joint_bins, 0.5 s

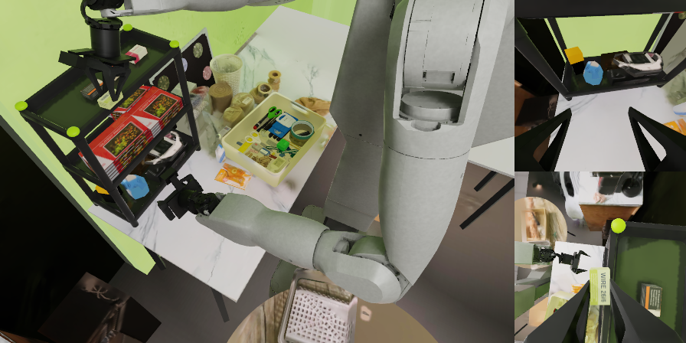R joints -63 1 63 67 7 -54 74, 603 279 503, -5 45 -89, 100 6 -2, 27. L joints -17 20 -4 -91 15 13 8, 517 289 147, 84 -18 -51, -21 -98 1, 89. Camera 47 654 1022, 25 -52 -82, -90 -44 0

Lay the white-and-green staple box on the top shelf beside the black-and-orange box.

109 153 128 68 131 138 124 50 128 128 128 128 128 128 128 255
